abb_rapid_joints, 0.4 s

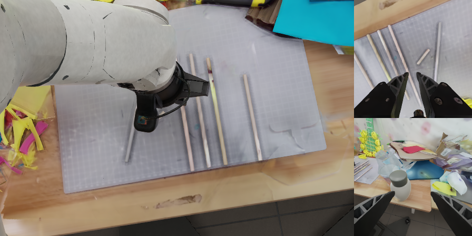R joints -127 -75 150 -122 7 30 73, 259 -410 164, 76 31 -57, 38 -93 1, 82. L joints 151 84 -104 -99 8 -21 -12, 379 135 38, 0 0 -100, 16 99 0, 19. Camera 147 -2 872, 23 15 -96, 3 -99 -14
T_ROB_R: MoveAbsJ [-127.3,-74.7,150.4,-121.7,6.9,30.0,72.9], vmax, fine, tool0;
T_ROB_R: g_MoveTo 82.4;
T_ROB_L: MoveAbsJ [151.2,84.2,-104.1,-99.4,7.6,-20.7,-12.2], vmax, fine, tool0;
T_ROB_L: g_MoveTo 19.4;

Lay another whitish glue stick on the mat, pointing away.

T_ROB_L: MoveAbsJ [147.1,76.6,-97.2,-106.2,16.4,-18.4,-8.2], vmax, fine, tool0;
T_ROB_L: g_MoveTo 20.0;
